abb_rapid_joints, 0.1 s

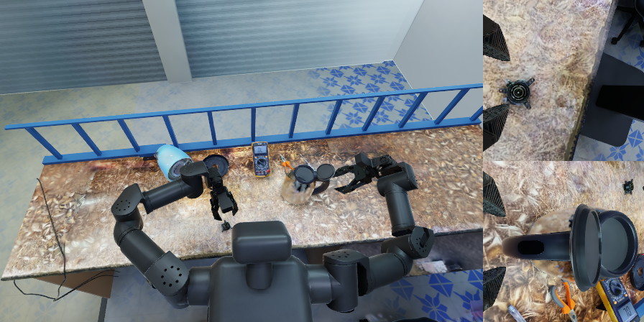R joints -36 -61 23 -71 -17 1 91, 473 -386 129, 8 68 -73, 99 -10 2, 62. L joints -84 50 -94 -108 6 -11 -82, 339 116 81, -28 -14 -95, -37 93 -2, 54. Camera -121 29 1226, 56 1 -83, -2 -100 -3
T_ROB_R: MoveAbsJ [-36.3,-61.4,23.2,-70.8,-17.3,0.8,90.8], vmax, fine, tool0;
T_ROB_R: g_MoveTo 62.1;
T_ROB_L: MoveAbsJ [-84.1,49.8,-94.5,-108.2,6.1,-11.4,-82.3], vmax, fine, tool0;
T_ROB_L: g_MoveTo 54.1;

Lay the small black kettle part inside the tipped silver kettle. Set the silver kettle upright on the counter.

T_ROB_R: MoveAbsJ [-39.0,-62.0,26.8,-69.3,-18.3,-0.2,90.5], vmax, fine, tool0;
T_ROB_R: g_MoveTo 62.2;
T_ROB_L: MoveAbsJ [-84.0,50.0,-94.8,-108.1,5.8,-12.2,-82.4], vmax, fine, tool0;
